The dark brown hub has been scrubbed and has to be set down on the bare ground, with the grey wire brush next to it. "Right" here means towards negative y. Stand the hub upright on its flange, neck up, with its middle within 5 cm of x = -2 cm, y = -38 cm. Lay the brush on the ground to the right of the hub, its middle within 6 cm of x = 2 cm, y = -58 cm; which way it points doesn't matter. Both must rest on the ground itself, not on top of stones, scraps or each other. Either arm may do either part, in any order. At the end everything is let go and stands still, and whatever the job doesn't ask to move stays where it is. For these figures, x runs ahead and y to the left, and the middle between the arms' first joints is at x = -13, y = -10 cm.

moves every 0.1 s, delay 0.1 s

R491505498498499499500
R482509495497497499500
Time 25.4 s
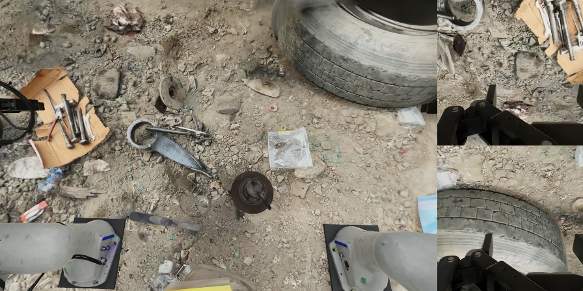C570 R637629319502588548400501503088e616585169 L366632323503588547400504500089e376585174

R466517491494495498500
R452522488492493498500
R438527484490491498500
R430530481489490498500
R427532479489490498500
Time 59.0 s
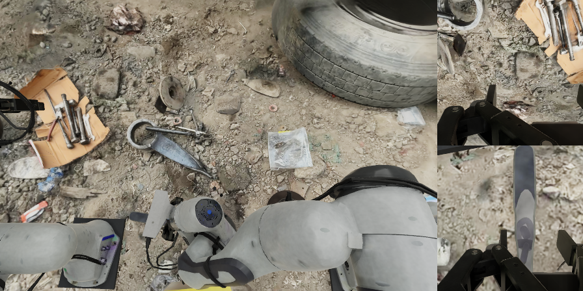C570 R444715252449586497515513598059e557587242 L366632323503588547400504500089e376585174

R471544500
R476535501
R479527502
R484518502e487521496
R489511502e491514496
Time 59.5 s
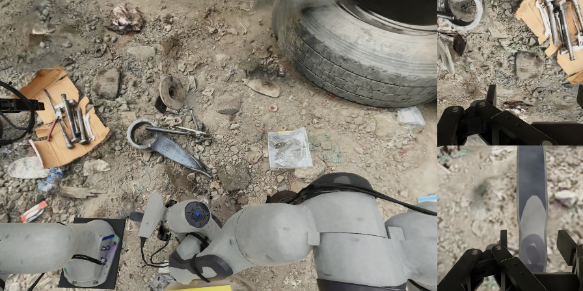C570 R437727251450586496516514598059e549599242 L366632323503588547400504500089e376585174

R492508501
R494506499
R496507500
R497507501
R497507501
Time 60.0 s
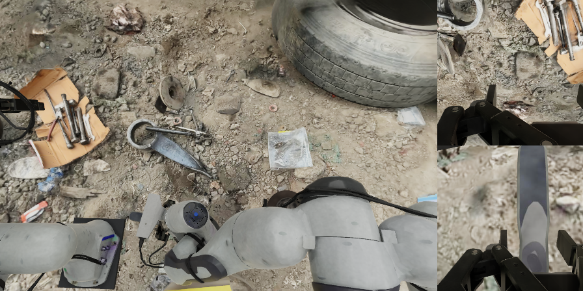C570 R435728251449586497515513598059e547601241 L366632323503588547400504500089e376585174

R498506500
R498504499
hold
hold
R500498499
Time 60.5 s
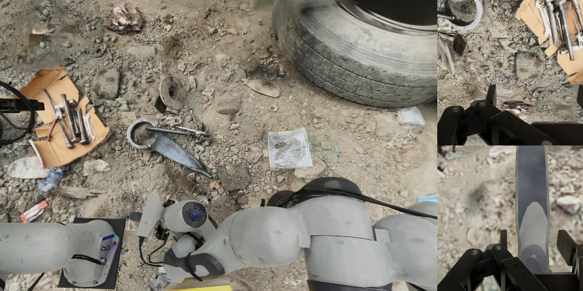C570 R434730252449586496515513598059e546602241 L366632323503588547400504500089e376585174

R501498500
R502498500
R502499500
R502499500
R502499500
R502499500
R502499500
R502499500
R502499500
R502499500
R502499500
R502499500
R502499500
R502499500500500500460
R502499500500500500460
R502498500500500500460
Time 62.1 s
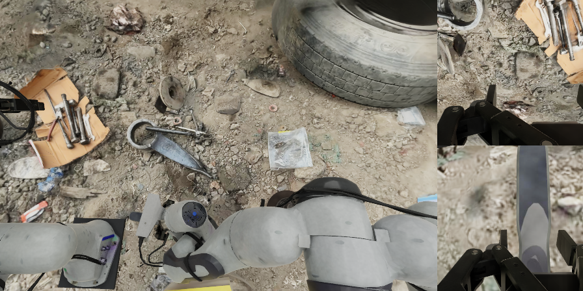C570 R434730252449586496515513598051e546602241 L366632323503588547400504500089e376585174

R501498500500500500460
R501498500500500500472
R500498500500500500472
R500498500500500500472
R500498500
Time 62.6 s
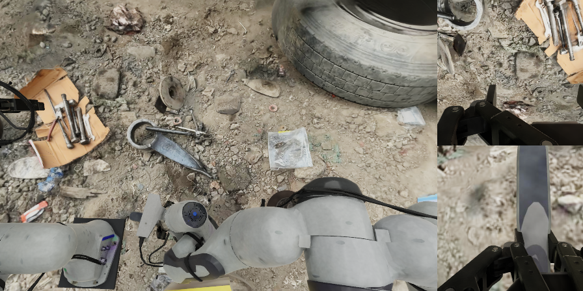C570 R435730252449586496515513598028e547602241 L366632323503588547400504500089e376585174

R499498500
hold
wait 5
R500492502
R500484503
R501469506
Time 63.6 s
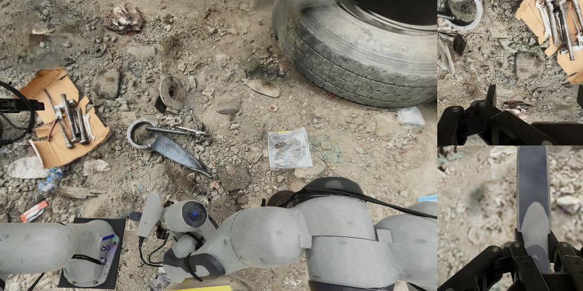C570 R434729252449586496515513598028e547601241 L366632323503588547400504500089e376585174

R502457507
R516449517
R531445525
R548453535
R561461542
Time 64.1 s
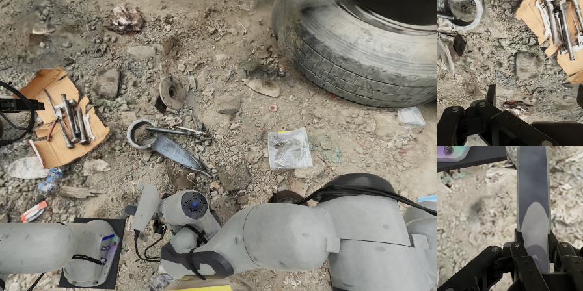C570 R437714258448585497515513598028e554591241 L366632323503588547400504500089e376585174

R568468543
R569471542
R569472537500497500490
R569472533500495500490
R570472528500493500490
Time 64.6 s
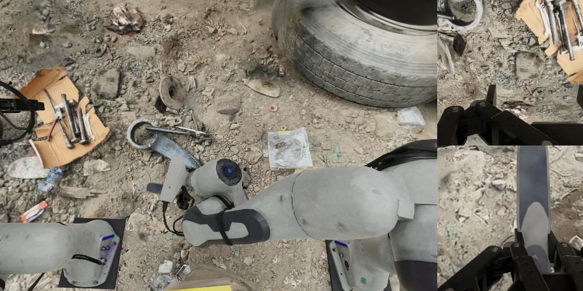C570 R460703276449586497516513598028e571576249 L366632323503588547400504500089e376585174

R572472526500491500490
R573473522501491501490
R575474519501491501490
R576476514502491501490
R577478510502491501490
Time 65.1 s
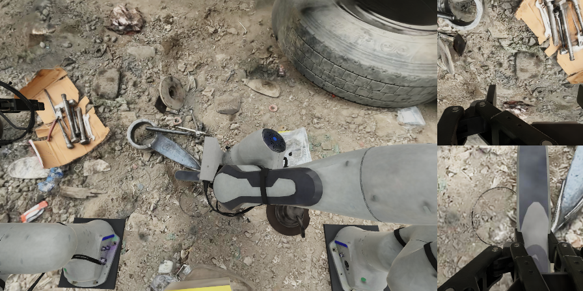C570 R487696288450586490506515599028e590566248 L366632323503588547400504500089e376585174

R578480506502491501490
R580481504502491500490
R580483502502491500490
R580484499502492501490
R581485498502491500490
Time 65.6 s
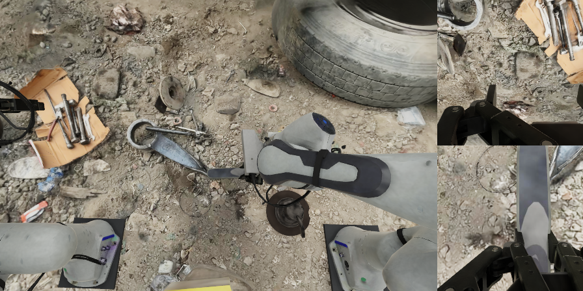C570 R516692290451586484495515599028e606560235 L366632323503588547400504500089e376585174

R582486497503491500490
R583487498503491499490
R583487499503491499490
R583487499503491499490
R583487500503491499490
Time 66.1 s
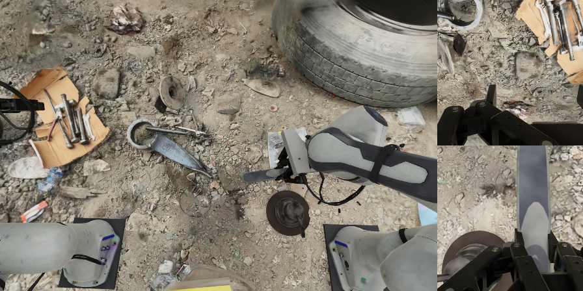C570 R546689288452585478484516597028e618559220 L366632323503588547400504500089e376585174

R583487501504491500490
R583488501504491499490
R584488502504491499490
R584489502503492499490e494507473
R585491503503492498490e489505482
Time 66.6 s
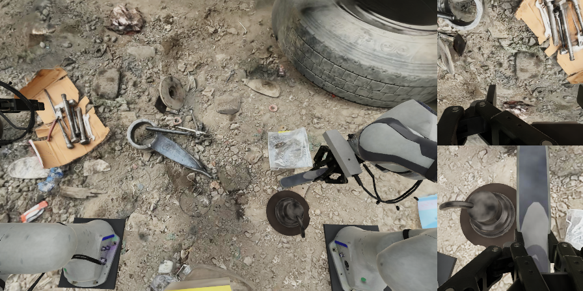C570 R576687286454585473472515595028e624562208 L366632323503588547400504500089e376585174

R586493503503492498490
R586503501503493497490
R584511500503494497490
R573529496502496497490
R564546492500498497490
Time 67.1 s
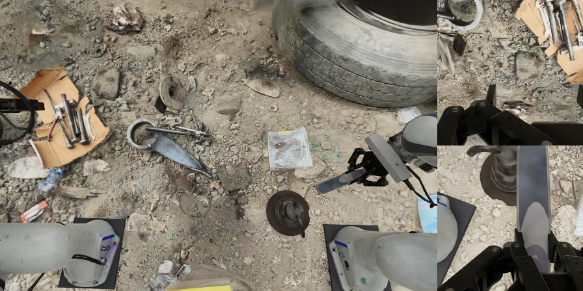C570 R604688284455585472464512593028e622562205 L366632323503588547400504500089e376585174

R548565487499499496490
R538578485498498495490
R528579484497498495490
R521575485496498496490
R516562491497498496490
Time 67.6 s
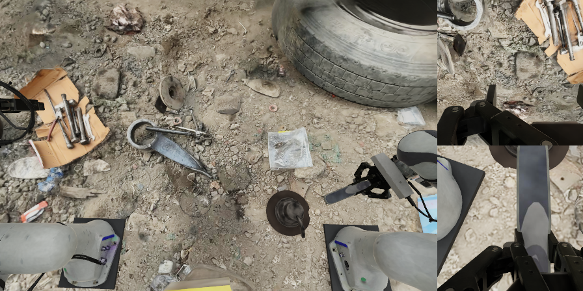C570 R615708277455585474464509593028e624559221 L366632323503588547400504500089e376585174

R515553494497498496490
R515541498498498495490
R514533502498498496490
R514525506499498496490
R513521508500498496490
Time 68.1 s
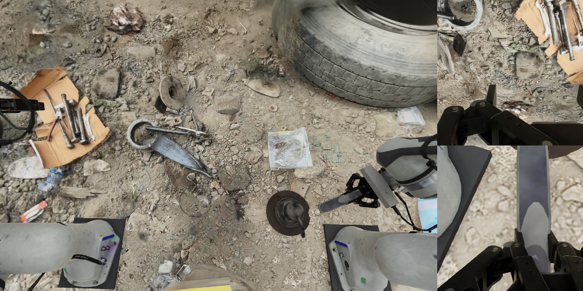C570 R616723271455585472464512593028e625560245 L366632323503588547400504500089e376585174

R513519508500498496490
R512518507500498496490
R511515508500497496490
R511512508500497496490
R510511509500497496490
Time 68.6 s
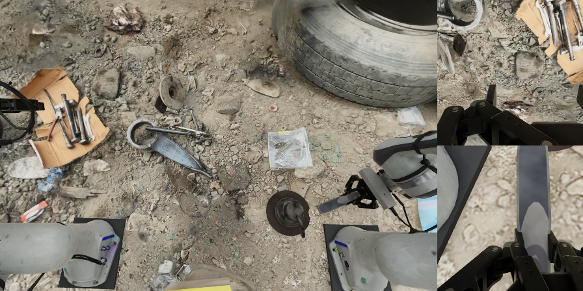C570 R617726271455585472465512593028e624562252 L366632323503588547400504500089e376585174

R510509509500498496490
R509509509500498496490
R510509508500498496490
R508509507499498496490
R506507504499498498490
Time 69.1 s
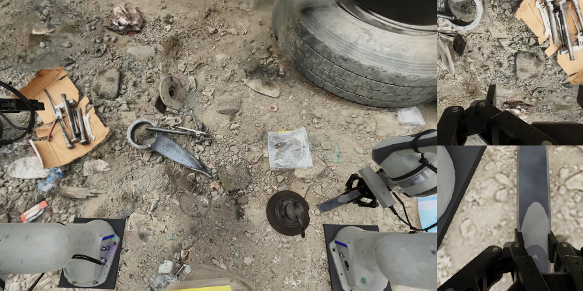C570 R618728273457586472464512593028e624562253 L366632323503588547400504500089e376585174

R503505501
R501502500
hold
R499498500
R499497500
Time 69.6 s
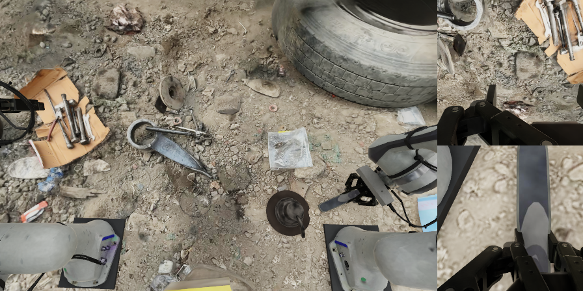C570 R620730273458586470463514592028e623564258 L366632323503588547400504500089e376585174

R499497500
R499497500501501500531
R499497500501501500531
R499497500501501500531
R499497500501501500524
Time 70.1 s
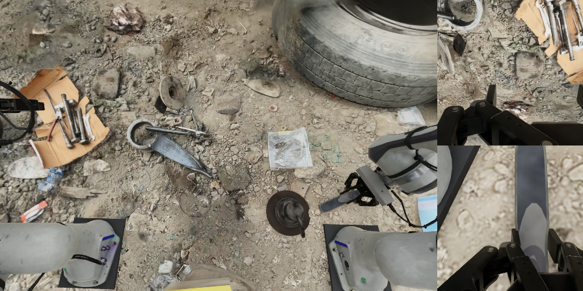C570 R620730273458586470463514592041e623564258 L366632323503588547400504500089e376585174

R499497500501501500512
R499497500
R499497500
R499497499
R500498499
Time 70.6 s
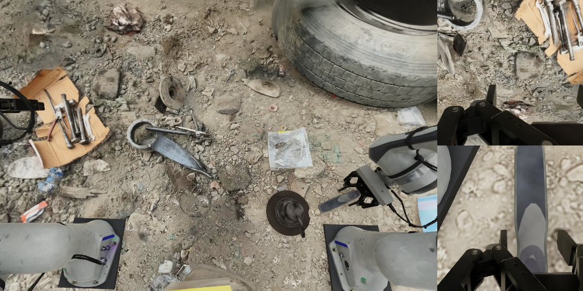C570 R619729273458586471463513592059e623564257 L366632323503588547400504500089e376585174

hold
hold
hold
R511481507
R521461513
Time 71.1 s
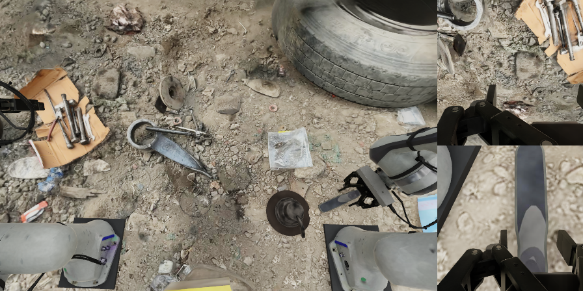C570 R619729273458586471463513592059e624563254 L366632323503588547400504500089e376585174

R528441520
R530428527
R532423528
R534424525
R526447516
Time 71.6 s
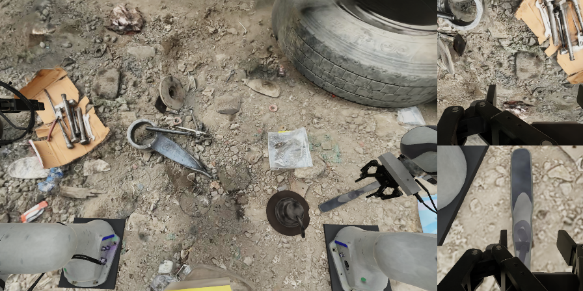C570 R628709281457586472463512592059e627559232 L366632323503588547400504500089e376585174

R519469507
R512489500496498498500
R509499496495498498500
R509501495495498498500
R509501496495498498500
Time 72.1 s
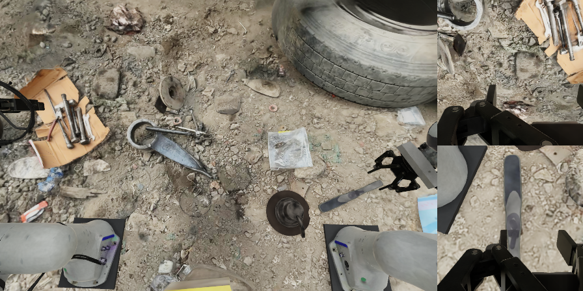C570 R632699284456587475464509593059e625559220 L366632323503588547400504500089e376585174

R508501497495498498500
R507501499496499499500
R505502501
R504502501
R502502500
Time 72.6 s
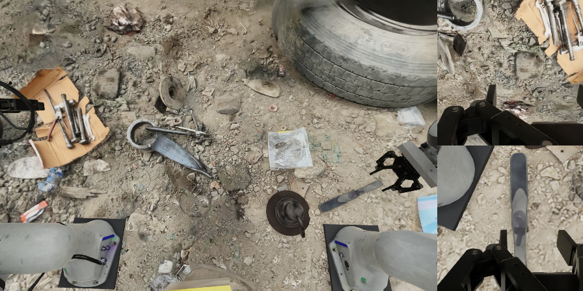C570 R634698283458586472463513592059e626559221 L366632323503588547400504500089e376585174

hold
hold
R498499501
R498499501
R498499501
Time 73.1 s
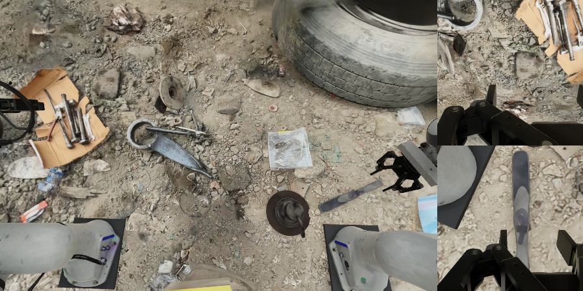C570 R634699283458586470463514592059e626559224 L366632323503588547400504500089e376585174

R498499501
R498499501
R498499501
R498499501
R498499501
R498499501
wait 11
R499501499
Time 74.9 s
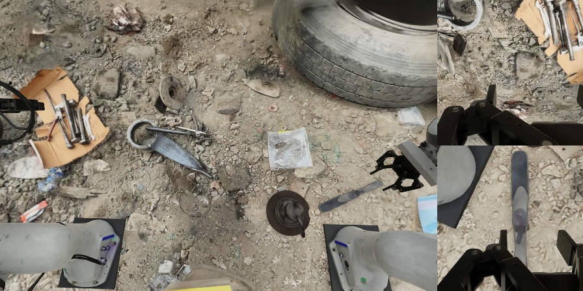C570 R634699284459586470463514592059e626559223 L366632323503588547400504500089e376585174

R499501499
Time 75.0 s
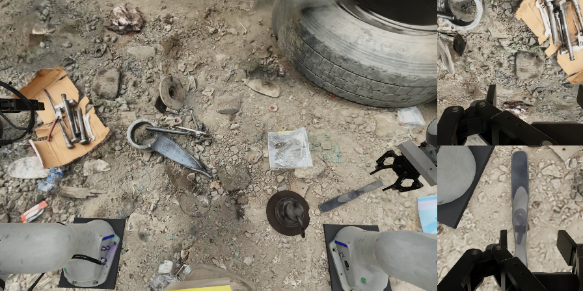C570 R634699284459586470463514592059e626559223 L366632323503588547400504500089e376585174

done
